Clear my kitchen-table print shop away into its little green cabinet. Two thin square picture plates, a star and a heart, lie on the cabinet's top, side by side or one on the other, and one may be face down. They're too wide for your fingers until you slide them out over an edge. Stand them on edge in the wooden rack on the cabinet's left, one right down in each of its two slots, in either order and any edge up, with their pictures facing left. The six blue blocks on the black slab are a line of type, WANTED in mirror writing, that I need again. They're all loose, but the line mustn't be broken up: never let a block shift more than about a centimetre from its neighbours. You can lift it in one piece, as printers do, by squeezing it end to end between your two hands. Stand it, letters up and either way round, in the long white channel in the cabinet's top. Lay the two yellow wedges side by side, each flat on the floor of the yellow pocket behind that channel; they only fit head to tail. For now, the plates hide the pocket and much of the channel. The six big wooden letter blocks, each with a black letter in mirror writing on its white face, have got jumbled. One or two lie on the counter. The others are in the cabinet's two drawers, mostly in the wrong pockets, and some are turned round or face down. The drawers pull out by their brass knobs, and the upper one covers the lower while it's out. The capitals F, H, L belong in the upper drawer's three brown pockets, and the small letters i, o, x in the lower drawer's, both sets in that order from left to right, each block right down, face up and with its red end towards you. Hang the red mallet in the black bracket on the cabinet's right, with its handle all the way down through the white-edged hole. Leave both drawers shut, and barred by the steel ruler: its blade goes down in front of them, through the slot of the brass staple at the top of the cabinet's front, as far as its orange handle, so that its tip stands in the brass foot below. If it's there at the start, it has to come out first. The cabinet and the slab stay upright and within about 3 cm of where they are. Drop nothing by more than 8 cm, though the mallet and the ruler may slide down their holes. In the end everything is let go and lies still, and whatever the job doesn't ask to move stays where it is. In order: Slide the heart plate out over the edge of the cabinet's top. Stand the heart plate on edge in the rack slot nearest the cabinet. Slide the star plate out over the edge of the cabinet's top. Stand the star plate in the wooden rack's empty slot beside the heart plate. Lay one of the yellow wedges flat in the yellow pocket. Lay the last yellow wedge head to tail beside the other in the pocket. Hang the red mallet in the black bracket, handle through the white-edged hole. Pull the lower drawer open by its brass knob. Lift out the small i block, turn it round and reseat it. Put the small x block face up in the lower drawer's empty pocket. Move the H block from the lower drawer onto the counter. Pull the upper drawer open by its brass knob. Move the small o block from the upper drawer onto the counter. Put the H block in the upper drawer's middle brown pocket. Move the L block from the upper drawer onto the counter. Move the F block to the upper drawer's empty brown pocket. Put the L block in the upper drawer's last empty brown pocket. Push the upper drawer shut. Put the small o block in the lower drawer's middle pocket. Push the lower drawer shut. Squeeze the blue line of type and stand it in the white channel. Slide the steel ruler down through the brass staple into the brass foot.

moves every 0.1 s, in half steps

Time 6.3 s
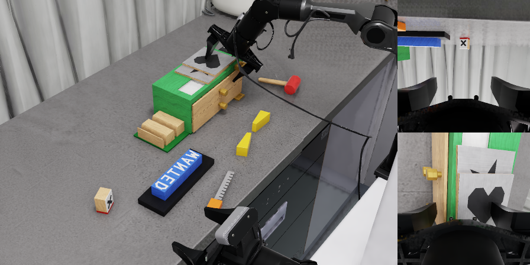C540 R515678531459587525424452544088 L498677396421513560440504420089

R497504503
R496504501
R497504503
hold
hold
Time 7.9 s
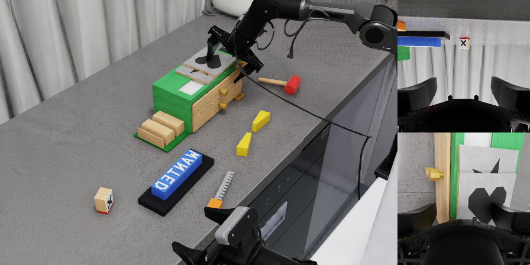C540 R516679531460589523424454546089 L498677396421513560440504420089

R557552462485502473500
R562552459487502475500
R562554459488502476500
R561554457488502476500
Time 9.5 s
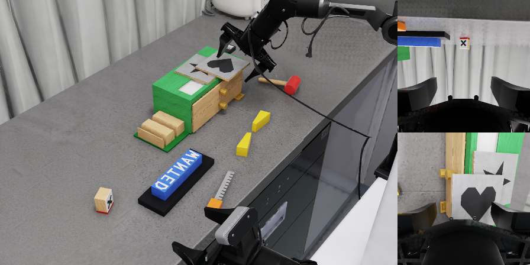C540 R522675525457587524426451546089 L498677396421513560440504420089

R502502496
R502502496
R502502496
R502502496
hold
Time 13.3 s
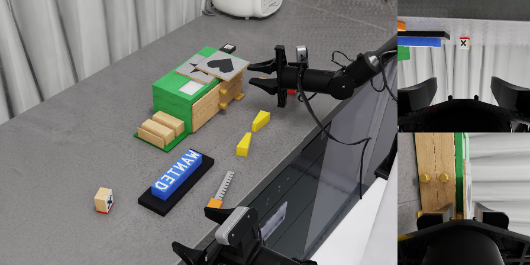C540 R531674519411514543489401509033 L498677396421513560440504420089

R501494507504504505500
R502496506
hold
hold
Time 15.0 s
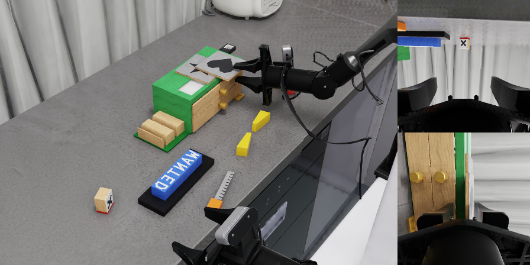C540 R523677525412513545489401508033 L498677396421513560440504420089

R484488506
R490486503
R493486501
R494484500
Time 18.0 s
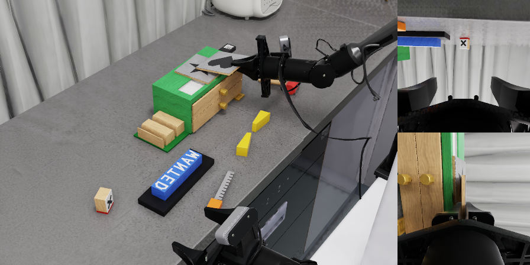C540 R521671525412516544487401509006 L498677396421513560440504420089

R497470503504502507495
R497470503504500507495
R497474500504500507495
R497480500502500506495
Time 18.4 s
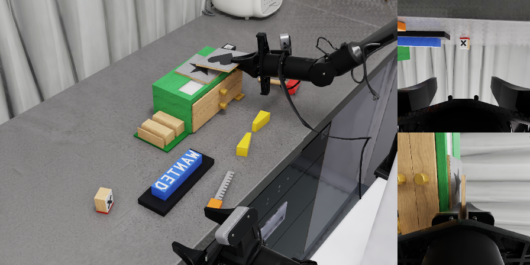C540 R521669526412515545488401509006 L498677396421513560440504420089

R499488498
R499490498
R500492500
hold
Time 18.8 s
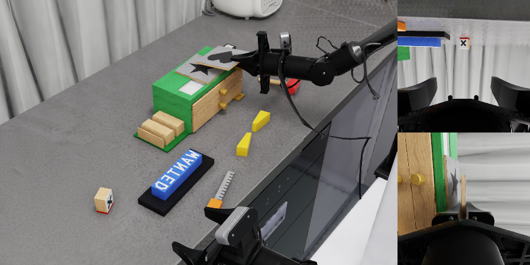C540 R521668526411513545490401508006 L498677396421513560440504420089

hold
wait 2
R492472496513500503495
R483444496524500506495
R479422494532502507495
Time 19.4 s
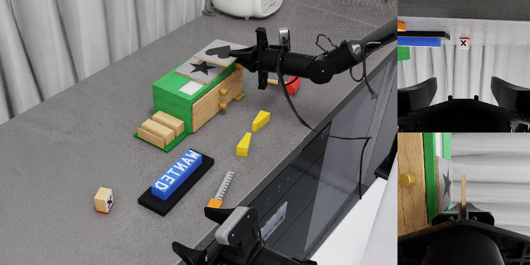C540 R519662526411508545492400500006 L498677396421513560440504420089

R479416494533504509495
R479418494532506507495
R478420492531506506495
R477420491531506506495
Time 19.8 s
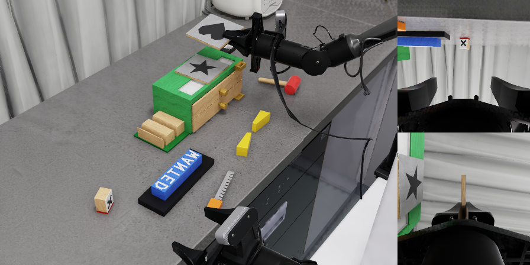C540 R514647525412494547497402482006 L498677396421513560440504420089

R475422489531506506495
R474424488529506504495
R470428486528508502495
R466434484527508501495
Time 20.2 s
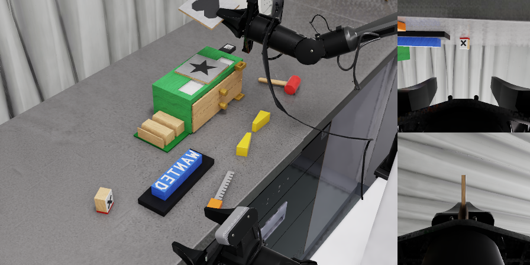C540 R510632523414482548501406466006 L498677396421513560440504420089

R463438481527508501495
R459440477526508499495
R457440474526506499495
R449450464524506498495
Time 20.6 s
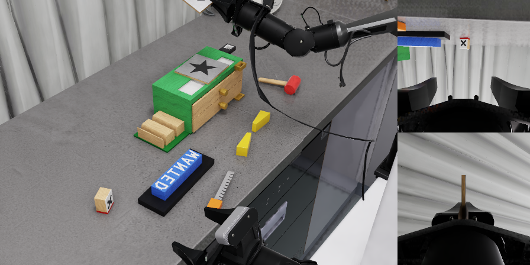C540 R504619520418472549502412453006 L498677396421513560440504420089

R446458457525504495495
R441486448524502488495
R438508442523502484495
R444538443523502475495
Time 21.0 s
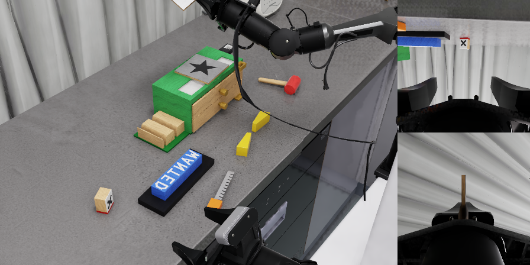C540 R495616513418468548497418442006 L498677396421513560440504420089

R451554445522502471495
R459566448523502465495
R464568451523502465495
R470570455524502464495
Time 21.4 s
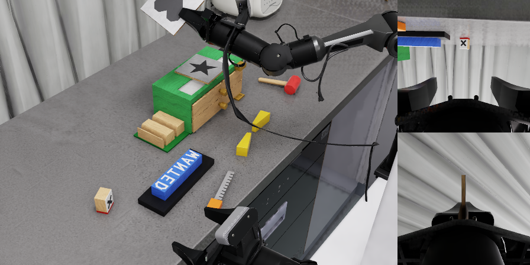C540 R489626506416477549482427434006 L498677396421513560440504420089

R474570457526502465495
R477574457526502463495
R480578457528502461495
R481582459528500461495
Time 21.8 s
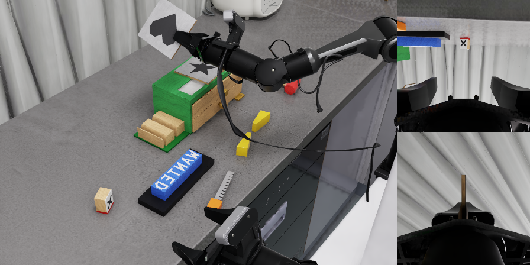C540 R487638501415487550466441427006 L498677396421513560440504420089

R481582459528500461495
R482582460528498458495
R484582459528498458495
R485580460529496460495
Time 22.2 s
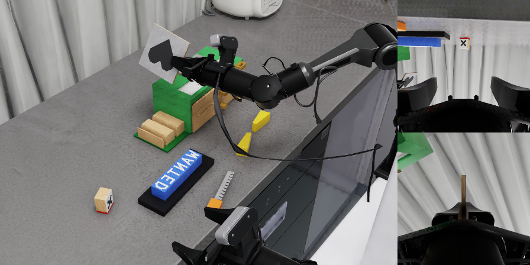C540 R485651497415498552453460422006 L498677396421513560440504420089

R485578460528496461495
R490550469519492473495
R491544471518492477495
R491536471516492479495
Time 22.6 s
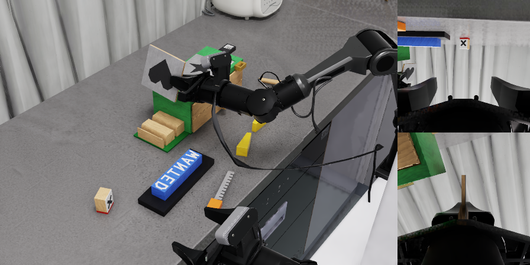C540 R484662495416505554446476419006 L498677396421513560440504420089

R490540469518492477495
R490528472514490483495
R489518475511490488495
R491510476509490489495
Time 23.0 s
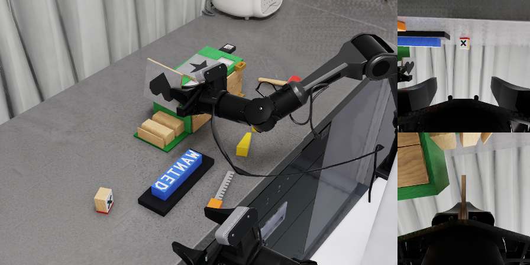C540 R484668493417510555444487418006 L498677396421513560440504420089

R491510476509490489495
R489510475508490491495
R491508476506490492495
R491506476506490492495
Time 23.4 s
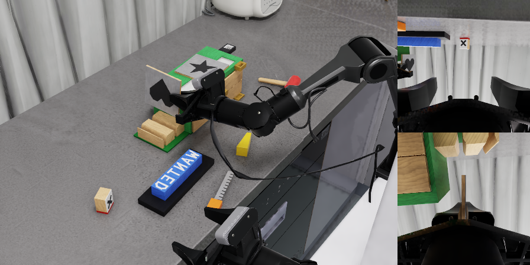C540 R484672492418513556443493418006 L498677396421513560440504420089

R491506476506490492495
R491502476506490495495
R490498479505488496495
R492492481503488497495
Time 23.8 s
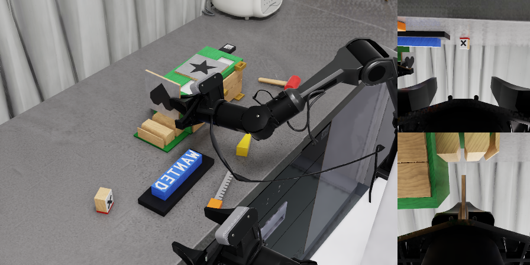C540 R484674492419514556443497418006 L498677396421513560440504420089

R492488481502488499495
R492488481500488500495
R492488481501488502495
R493488482501490502495
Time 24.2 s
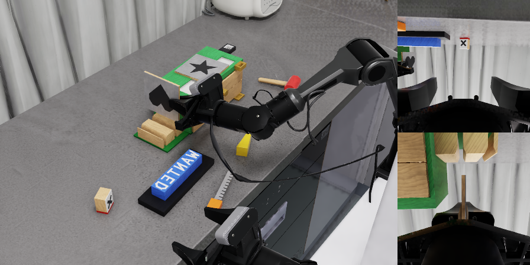C540 R483674491417514555445498417006 L498677396421513560440504420089

R494488487501492502495
R498494491
R500498497
hold
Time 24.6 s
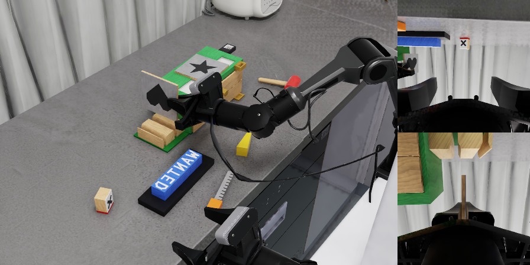C540 R482672489416514552447498415006 L498677396421513560440504420089

hold
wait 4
R501512504499502498495
R502522506499504498495
R502528509500506497495
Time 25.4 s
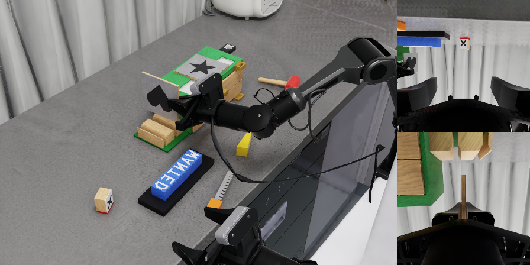C540 R483673489416514552447498415006 L498677396421513560440504420089

R502524509500506497495
R502526509502506496495
R504526507
R504528507500506497495
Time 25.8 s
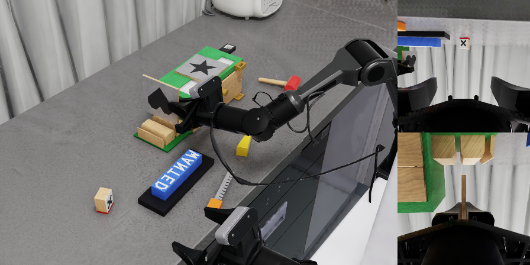C540 R483676490417515553446499416006 L498677396421513560440504420089

R504530507500506497495
R502530509500506497495
R504524507500506497495
R504518507
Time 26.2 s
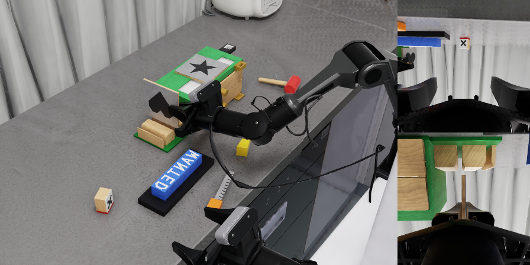C540 R483678490417516554445499416006 L498677396421513560440504420089

R504512507
R502512506
R502512506
R502512506
R504508505
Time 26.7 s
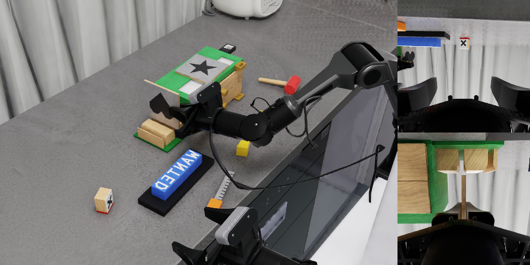C540 R483680491418516555444500417006 L498677396421513560440504420089

R503502503
hold
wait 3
R500506500
R500512500
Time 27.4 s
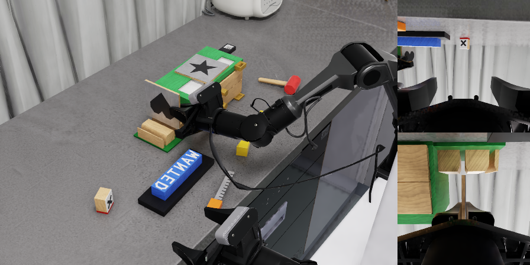C540 R484680491419516556443500418006 L498677396421513560440504420089

R500518500
R499520498
R499522498
R499522498
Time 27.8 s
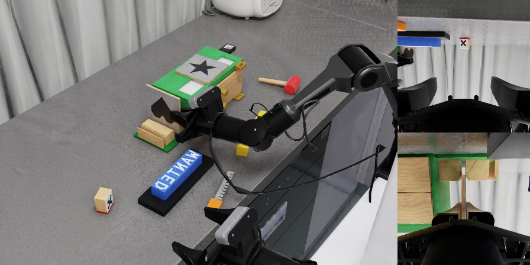C540 R484684491419517556443499418006 L498677396421513560440504420089

R499522498
R499512498
R499510498
R497510500
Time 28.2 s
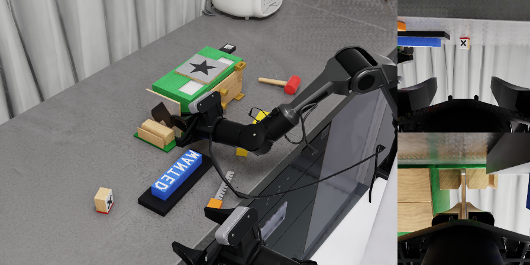C540 R484687491419517556443499418006 L498677396421513560440504420089

R497512500
R499516498
R499512498
R499506498
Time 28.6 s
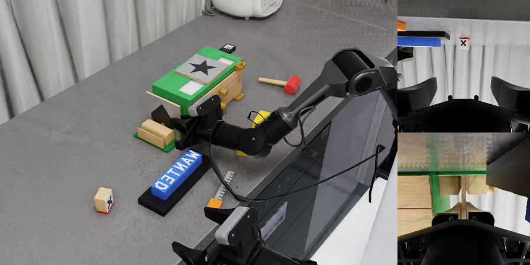C540 R484689491419516556443500418006 L498677396421513560440504420089

hold
hold
hold
hold
